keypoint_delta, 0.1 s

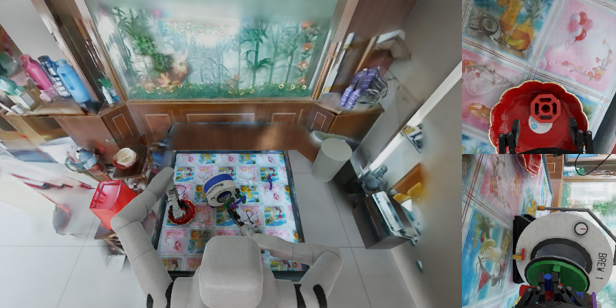R 1 1133 508, -56 27 79, -16 -96 21, 10. L -289 1169 520, 11 97 -23, -91 1 -41, 69. Camera 1237, 1 77 64, 100 -1 0

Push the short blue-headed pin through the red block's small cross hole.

R500500500498491502502510498 L497502499494498497502500501
